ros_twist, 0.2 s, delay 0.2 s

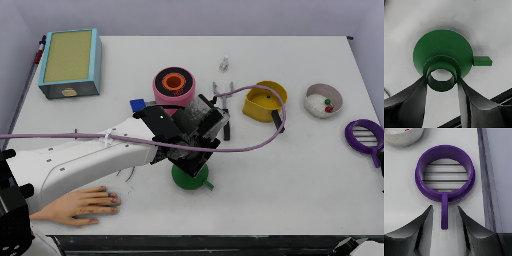R 266 -496 74, 94 0 -34, 0 -100 0, 26. L 237 16 95, 32 -26 -91, -63 -78 0, 36. Camera -35 16 727, 51 -1 -86, -1 -100 1

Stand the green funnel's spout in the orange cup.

right_twist: {linear: {x: 0.000, y: 0.000, z: 0.000}, angular: {x: 0.00, y: 0.00, z: 0.00}}
right_gripper: {position: 0.027}
left_twist: {linear: {x: 0.001, y: -0.001, z: -0.002}, angular: {x: 0.00, y: 0.00, z: 0.00}}
left_gripper: {position: 0.000}
